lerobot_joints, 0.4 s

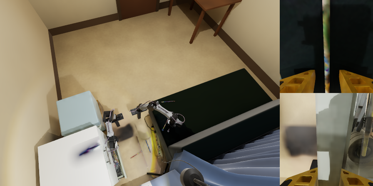R joints -18 100 51 -42 -1 -18, 257 -237 183, -1 3 -100, 1 -100 -3, 19. L joints 37 123 111 -74 0 -93, 345 424 298, 5 5 -100, 76 64 7, 28. Camera 609 -64 1914, -43 17 -89, 36 93 0
{"right_j1.pos": -17.8, "right_j2.pos": 100.4, "right_j3.pos": 50.8, "right_j4.pos": -41.5, "right_j5.pos": -0.7, "right_j6.pos": -18.1, "right_grip.pos": 21, "left_j1.pos": 37.0, "left_j2.pos": 123.3, "left_j3.pos": 111.1, "left_j4.pos": -74.2, "left_j5.pos": -0.2, "left_j6.pos": -92.6, "left_grip.pos": 30}

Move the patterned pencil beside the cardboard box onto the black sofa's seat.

{"right_j1.pos": -19.4, "right_j2.pos": 101.1, "right_j3.pos": 51.8, "right_j4.pos": -41.5, "right_j5.pos": 0.7, "right_j6.pos": -19.4, "right_grip.pos": 0, "left_j1.pos": 37.9, "left_j2.pos": 119.5, "left_j3.pos": 116.2, "left_j4.pos": -78.0, "left_j5.pos": 0.5, "left_j6.pos": -88.9, "left_grip.pos": 30}
